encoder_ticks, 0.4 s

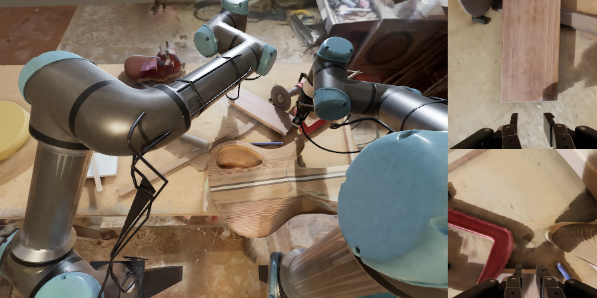R joints 79 -79 114 -125 -90 -64, 514 -280 83, -2 -1 -100, -80 60 1, 21. L joints 54 -43 60 -106 -91 -91, 712 -46 75, -1 0 -100, -82 57 1, 35. Camera 77 1 757, 45 -2 -90, -1 -100 1
2943,1153,3349,627,1019,1315,21,2662,1558,2725,843,1018,1011,35

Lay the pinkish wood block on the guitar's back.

2944,1169,3364,596,1019,1316,20,2661,1564,2736,826,1018,1010,35
